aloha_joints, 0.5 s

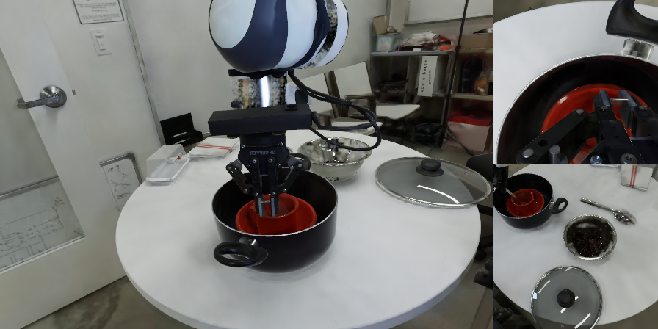R joints 33 33 -11 -119 32 144 52, 511 235 124, -13 19 -97, 82 57 0, 16. Camera 234 529 400, 66 -62 -42, -72 -69 -12
[0.569, 0.579, -0.191, -2.076, 0.553, 2.519, 0.901, 0.18]

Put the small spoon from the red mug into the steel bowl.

[0.649, 0.306, -0.282, -2.150, 0.381, 2.355, 1.055, 0.00]
